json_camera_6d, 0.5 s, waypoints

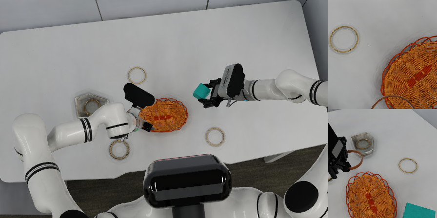R 133 -50 1239, -60 1 80, 32 -91 25, 46. L -71 43 1291, 14 2 99, 88 46 -14, 3. Camera 1366, 0 -27 -96
{"right": {"position": [0.133, -0.050, 1.239], "rotation": [-0.732, -0.408, -0.546, 0.321, -0.913, 0.251], "gripper": 0.046}, "left": {"position": [-0.071, 0.043, 1.291], "rotation": [0.461, -0.886, -0.047, 0.876, 0.462, -0.138], "gripper": 0.003}}

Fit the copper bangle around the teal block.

{"right": {"position": [0.134, -0.050, 1.239], "rotation": [-0.732, -0.406, -0.547, 0.319, -0.914, 0.252], "gripper": 0.040}, "left": {"position": [-0.147, 0.055, 1.240], "rotation": [0.577, -0.814, -0.067, 0.798, 0.579, -0.167], "gripper": 0.000}}
